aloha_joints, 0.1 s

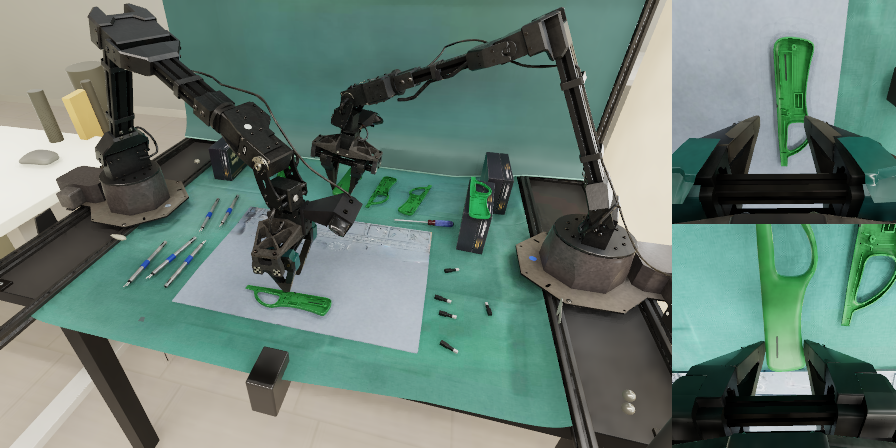R joints -17 29 -6 0 60 78, 140 12 55, 4 12 -99, -9 -99 -13, 34. L joints -21 28 -4 0 62 -21, -179 16 54, -3 -7 -100, -100 2 3, 40. Camera -630 -188 493, 79 22 -57, 27 -96 -1
[-0.367, 0.482, -0.070, -0.002, 1.080, -0.362, 0.62, -0.302, 0.508, -0.106, 0.004, 1.043, 1.370, 0.53]

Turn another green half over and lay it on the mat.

[-0.294, 0.142, 0.339, 0.000, 0.668, -0.284, 0.61, -0.238, 0.239, 0.248, -0.008, 0.635, 1.071, 0.37]
